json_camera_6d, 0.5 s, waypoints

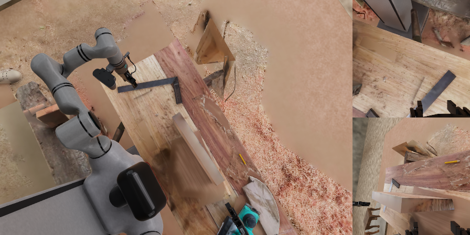R 219 368 987, -35 -64 69, 42 55 72, 64. L -210 -160 1113, 7 28 96, -78 -58 23, 52. Camera 1247, 0 -12 -99
{"right": {"position": [0.219, 0.368, 0.987], "rotation": [0.840, -0.537, -0.073, 0.417, 0.555, 0.720], "gripper": 0.064}, "left": {"position": [-0.210, -0.160, 1.113], "rotation": [-0.618, 0.765, -0.181, -0.783, -0.579, 0.225], "gripper": 0.052}}

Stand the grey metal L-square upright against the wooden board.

{"right": {"position": [0.219, 0.368, 0.987], "rotation": [0.840, -0.538, -0.072, 0.417, 0.555, 0.719], "gripper": 0.064}, "left": {"position": [-0.241, -0.159, 1.185], "rotation": [-0.975, 0.222, -0.024, -0.223, -0.967, 0.125], "gripper": 0.052}}
